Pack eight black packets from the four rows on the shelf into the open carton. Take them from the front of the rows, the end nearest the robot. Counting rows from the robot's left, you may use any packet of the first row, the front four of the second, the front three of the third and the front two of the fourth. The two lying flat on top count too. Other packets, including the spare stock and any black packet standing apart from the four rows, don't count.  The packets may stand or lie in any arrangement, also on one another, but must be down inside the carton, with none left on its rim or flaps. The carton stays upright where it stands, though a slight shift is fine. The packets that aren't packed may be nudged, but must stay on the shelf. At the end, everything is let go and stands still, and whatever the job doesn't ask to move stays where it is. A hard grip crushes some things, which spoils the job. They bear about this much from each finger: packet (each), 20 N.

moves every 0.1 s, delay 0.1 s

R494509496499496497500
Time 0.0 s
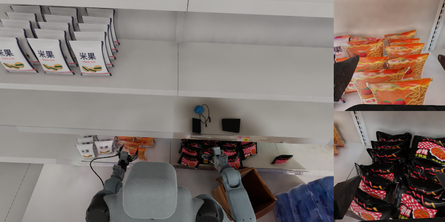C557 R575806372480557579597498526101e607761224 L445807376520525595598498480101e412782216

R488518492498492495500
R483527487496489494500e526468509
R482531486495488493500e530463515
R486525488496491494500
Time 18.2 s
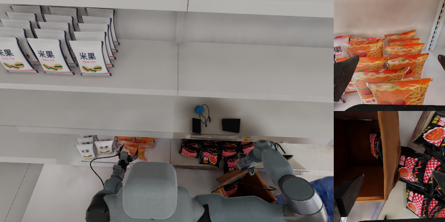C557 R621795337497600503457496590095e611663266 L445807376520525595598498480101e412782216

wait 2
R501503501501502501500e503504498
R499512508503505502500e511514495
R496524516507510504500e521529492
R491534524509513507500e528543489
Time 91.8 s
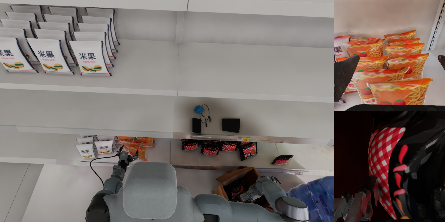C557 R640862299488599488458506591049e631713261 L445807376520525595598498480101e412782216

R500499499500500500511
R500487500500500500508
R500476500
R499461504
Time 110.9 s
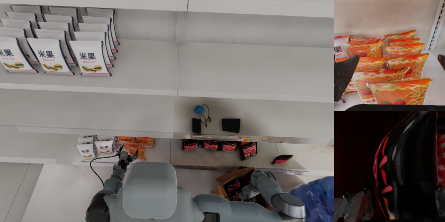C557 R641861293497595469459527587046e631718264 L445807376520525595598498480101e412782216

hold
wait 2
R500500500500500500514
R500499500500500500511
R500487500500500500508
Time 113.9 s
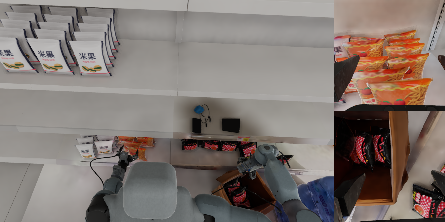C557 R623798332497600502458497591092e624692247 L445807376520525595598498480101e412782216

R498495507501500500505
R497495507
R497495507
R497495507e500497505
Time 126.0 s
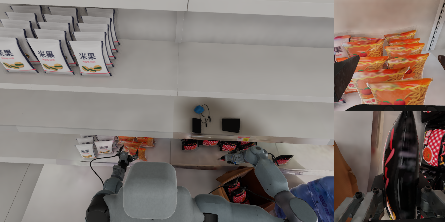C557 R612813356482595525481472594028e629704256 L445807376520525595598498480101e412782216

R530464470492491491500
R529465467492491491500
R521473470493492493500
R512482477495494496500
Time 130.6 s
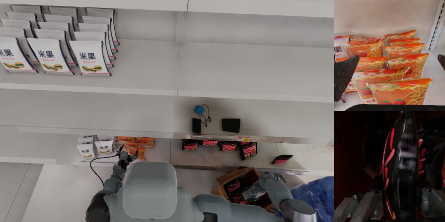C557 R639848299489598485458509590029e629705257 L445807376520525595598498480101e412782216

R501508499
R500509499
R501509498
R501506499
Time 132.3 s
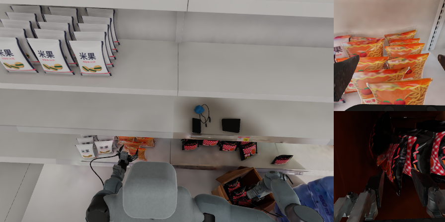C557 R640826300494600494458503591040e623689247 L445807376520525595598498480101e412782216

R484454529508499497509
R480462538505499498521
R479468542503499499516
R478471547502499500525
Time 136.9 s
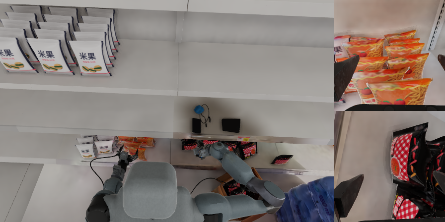C557 R560839383472588539476455586096e626743282 L445807376520525595598498480101e412782216

R495505504
R494505504499500500500
R495504504
R495504505
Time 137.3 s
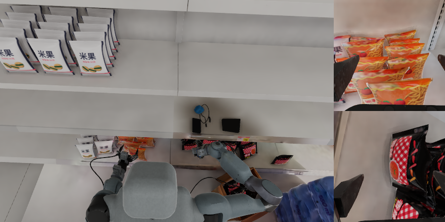C557 R559840385472588538476455586096e625745284 L445807376520525595598498480101e412782216

R495504504499500500500
R496504503
R498502503
hold
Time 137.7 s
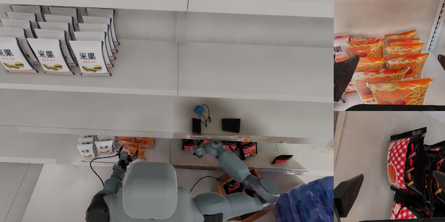C557 R557841386472588537476456586096e624747286 L445807376520525595598498480101e412782216

hold
hold
R493503505499501500494
R487505511498502500494
R482506515498501500489
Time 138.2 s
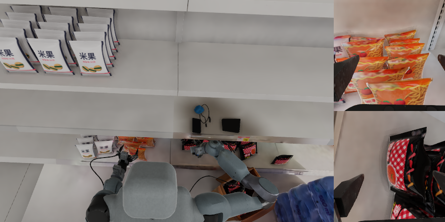C557 R554842388472589536477457587092e622749289 L445807376520525595598498480101e412782216

R484506516498501500492
R484507515499502501489
R485507515499502501492
R485508514498502500489
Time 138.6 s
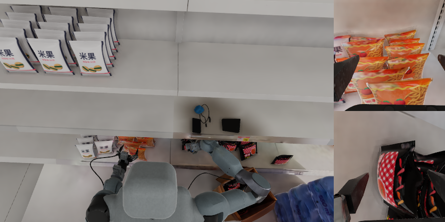C557 R547845394472590535479459589079e616756297 L445807376520525595598498480101e412782216

R485508515498502500492
R490514508499501500494
R497519502
R501520497
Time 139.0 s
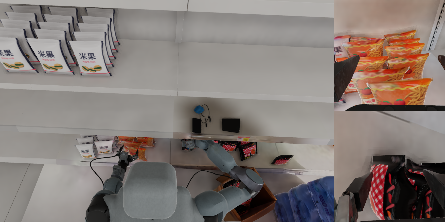C557 R543850397473590534480460590072e613759300 L445807376520525595598498480101e412782216

R500518496499500500500
R502512495498500500500
R503507495497500500500
R506506497
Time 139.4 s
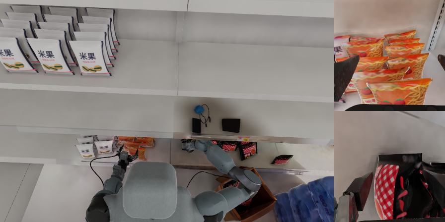C557 R544855396473591532480462591072e612761301 L445807376520525595598498480101e412782216

R508508499497500499500
R513513500496500499500
R515515501496500499500
R513512500497501499500
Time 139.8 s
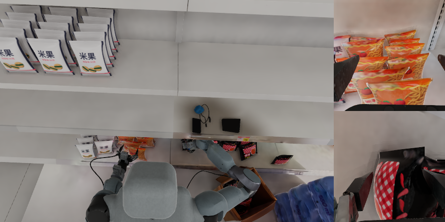C557 R548859397474592528480466592072e611761302 L445807376520525595598498480101e412782216

R510510500497501499500
R508509500
R510509500498500500500
R509508499
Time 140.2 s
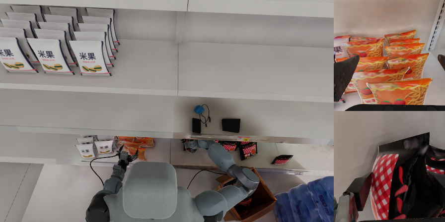C557 R552861397474593526480469593072e610762303 L445807376520525595598498480101e412782216

R506506499498500500500
R503502500499500500494
R503500500499500500494
R503499500500500500489
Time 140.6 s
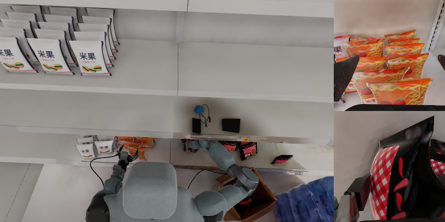C557 R553862397474593525480470593067e610762303 L445807376520525595598498480101e412782216

R503499500500500500489
R503499500500500500489
R503499500500500500489
R504498501500500500489
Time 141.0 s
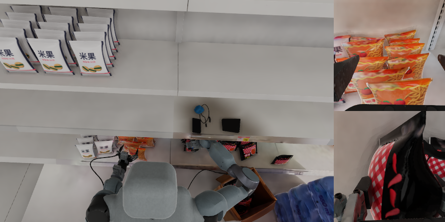C557 R553862397475594525480470593055e610762303 L445807376520525595598498480101e412782216

R505498501500500500489
R504498501500500500489
R503498501500500500489
R502499501500501500489
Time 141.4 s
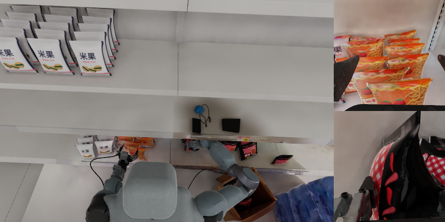C557 R554862397474594524479470593047e610761303 L445807376520525595598498480101e412782216

R502499502500501500489
R502499501500500500489
R502499501501500500489
R501499501501500500489
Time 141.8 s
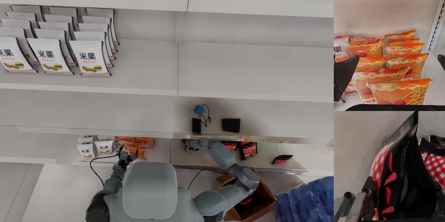C557 R555861398475594525480470593043e610761303 L445807376520525595598498480101e412782216

R500500500500500500494
R499500500500500500494
R499500500500500500494
R500490495501499500504
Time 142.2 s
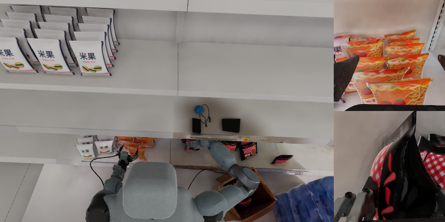C557 R555861397475594525480470593043e612760302 L445807376520525595598498480101e412782216

R500480490
R503469477503497501500
R502462467506494502500
R503459459507492502500
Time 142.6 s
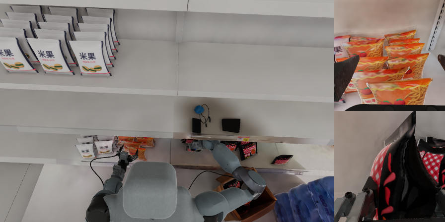C557 R558851390473592528477466591043e618753294 L445807376520525595598498480101e412782216

R499456458507492502500
R502456458506492502500
R504456458506492502500
R517460462504494500500
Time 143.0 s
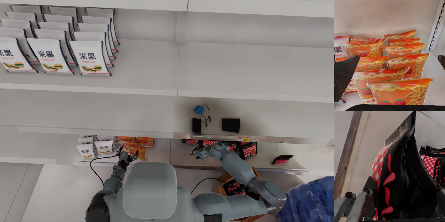C557 R561833374468589533469457585043e628736277 L445807376520525595598498480101e412782216

R526464465502496499500
R531472476500498497500
R530480484499499497500
R529483488499500497500
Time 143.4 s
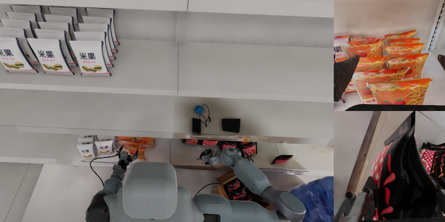C557 R572822363469589532465457583043e631719265 L445807376520525595598498480101e412782216

R522489493
R521489492499500498500
R525486490498500498500
R534483490498501496500
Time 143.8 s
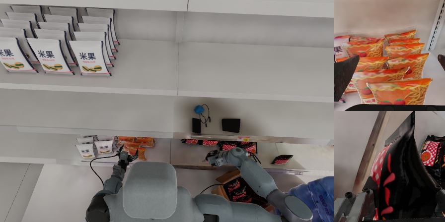C557 R582817359472591531464460584043e630711260 L445807376520525595598498480101e412782216

R523488494
R523489493500501498500
R527487490499500498500
R535485488498501497500
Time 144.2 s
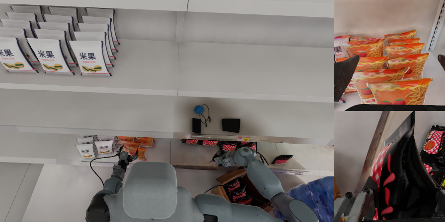C557 R594811355476593529463463585043e629704255 L445807376520525595598498480101e412782216

R523489493
R523488493499501497500
R526486489499500497500
R534483488499500496500
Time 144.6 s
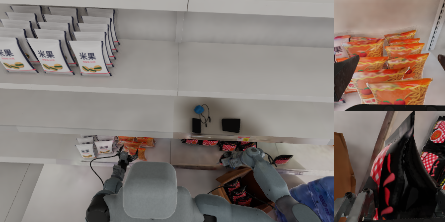C557 R604806351480594527461466586043e627698250 L445807376520525595598498480101e412782216

R523489492
R521489489499501498500
R523486484498501498500
R530484480497501497500
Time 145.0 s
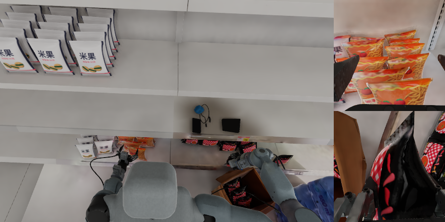C557 R612802347482595526461469587043e625693247 L445807376520525595598498480101e412782216

R520490486
R518491485499500498500
R516490481498500498500
R517489481498500497500
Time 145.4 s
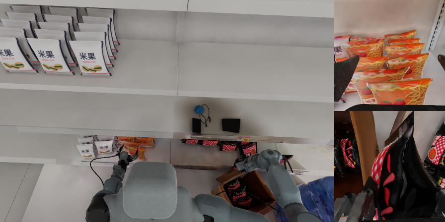C557 R621797340486596523460473587043e621688242 L445807376520525595598498480101e412782216

R513492485
R510494488499500499500
R506497493
R505497494
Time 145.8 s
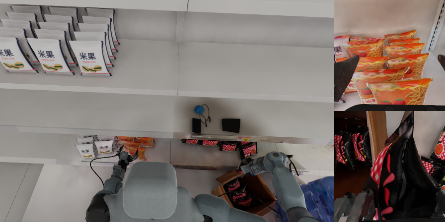C557 R624795337487597522459474588043e619685239 L445807376520525595598498480101e412782216

R506497493499500500500e499501495
R507496494e499501495
R505497495499501499500
R505497494
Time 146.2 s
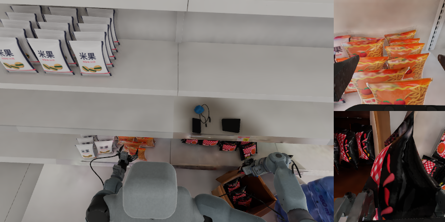C557 R627794334488597521459476588043e619684238 L445807376520525595598498480101e412782216

R504497493
R504497494
R502499497
hold
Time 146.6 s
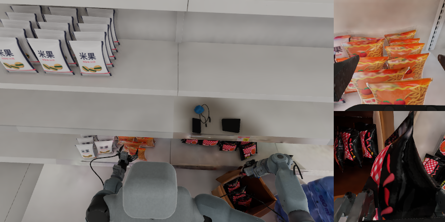C557 R628793333488597521459476588043e617683236 L445807376520525595598498480101e412782216

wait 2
R501506490500500501508
R501511481501499501500
R501517472502499502500
R499519469502500503500
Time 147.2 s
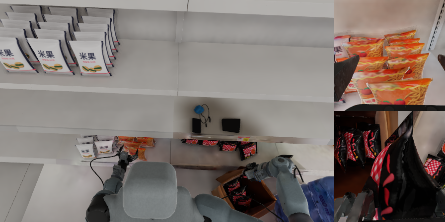C557 R629796327487596523458474587043e616682234 L445807376520525595598498480101e412782216

R499519470501500503500
R498522474503500504500
R498526476505500505500
R500527476505500505500
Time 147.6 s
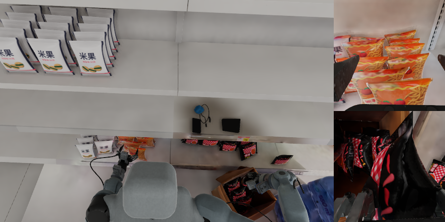C557 R628805317482594528459467585043e614683229 L445807376520525595598498480101e412782216

R500530483506500506500e505507502
R500534490508499507500e510511509
R500536490507499507500
R501536492507500507500
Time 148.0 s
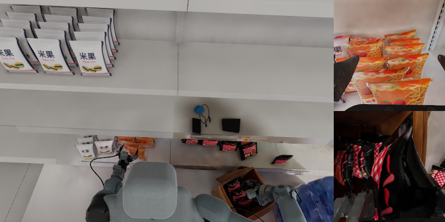C557 R628818312473589537461455580043e617687231 L445807376520525595598498480101e412782216

R501536495508499508500
R501536496508499507500e519519528
R503532496506500505500e518515531
R502528493503500504500
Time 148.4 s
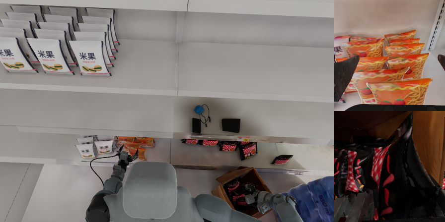C557 R628832312463580547466441573043e623696238 L445807376520525595598498480101e412782216

R502523495503500503500
R502516496502499502500
R502513499
R502511501
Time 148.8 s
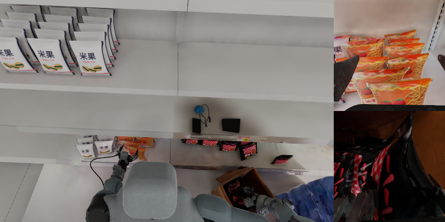C557 R628838311460578549466438571043e626700245 L445807376520525595598498480101e412782216

R500510502e505504514
R500506501e503502512
R499506500
R500507501
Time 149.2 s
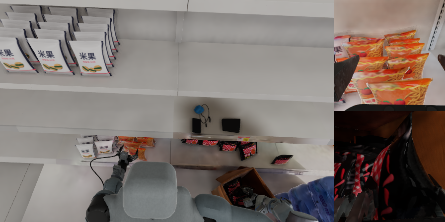C557 R628841311460578549466438571043e627702248 L445807376520525595598498480101e412782216

R499508502
R500508500
R500504500
hold
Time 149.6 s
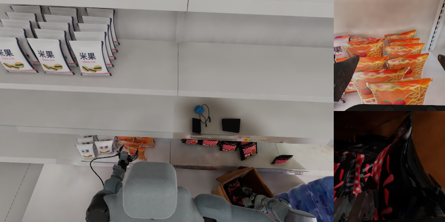C557 R628843312460578549466438571043e628703250 L445807376520525595598498480101e412782216

hold
hold
R500500499500501500518
R500499499500501500518
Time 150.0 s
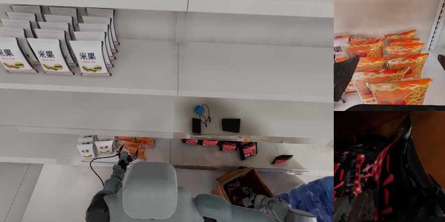C557 R628843312460577549467438571047e628703249 L445807376520525595598498480101e412782216

R503489493500500500515
R508480489500500500506
R514466485500500500506
R516458482500500500505
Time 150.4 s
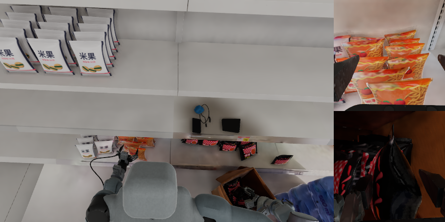C557 R630836307460578548467439571063e625697246 L445807376520525595598498480101e412782216

R513453490495501495512e481457484
R505452499490502492510e476448489
R493452510488501491515
R490457511487501490511
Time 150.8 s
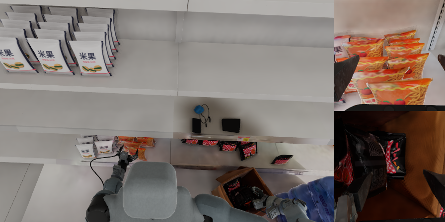C557 R636818304471587539464452580077e617680240 L445807376520525595598498480101e412782216

R488458514487500490515
R489459514486500490511e475452524
R491466512488499491512e478458529
R492474507490499493507
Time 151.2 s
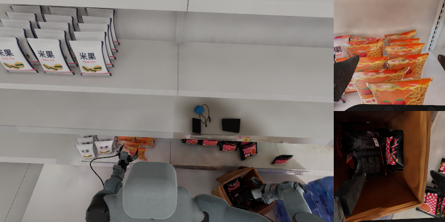C557 R633801309486597521460475588095e607664244 L445807376520525595598498480101e412782216

R495487503495500497500
R498496502
hold
hold
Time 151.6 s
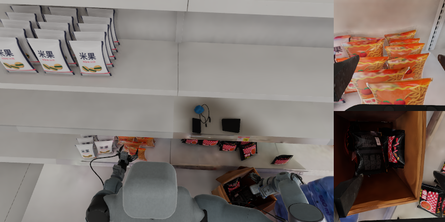C557 R632798310488598518459478589097e605659247 L445807376520525595598498480101e412782216

hold
hold
hold
hold
